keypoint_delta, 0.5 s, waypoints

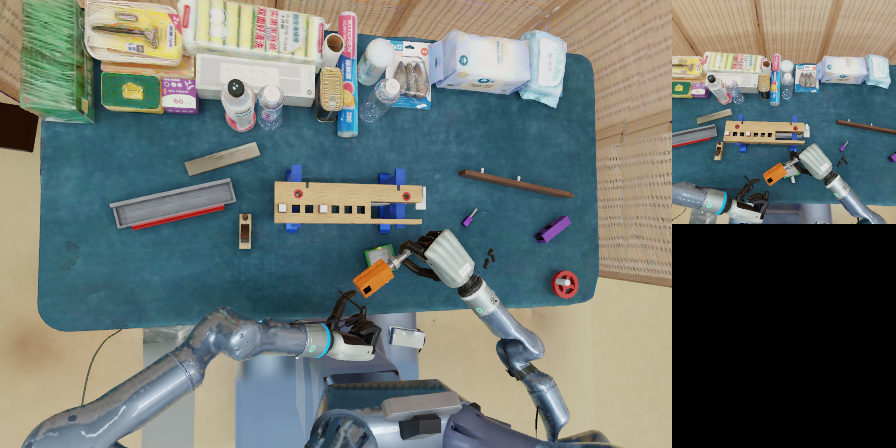R 304 800 -34, -77 63 -10, -49 -48 73, 15, tips -16 99 111, -35 113 138, -40 78 98, -55 78 85, -68 79 71. L 199 769 -124, 40 57 71, 51 50 -70, 48, tips -4 92 126, 12 129 148, 17 79 86, 33 80 75, 51 81 70. Camera 948, 20 98 4, 98 -20 0

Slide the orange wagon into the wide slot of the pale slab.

R588487511494495521513515504t500500500 L506472555446502524488558454t496509479i499477492l500500500
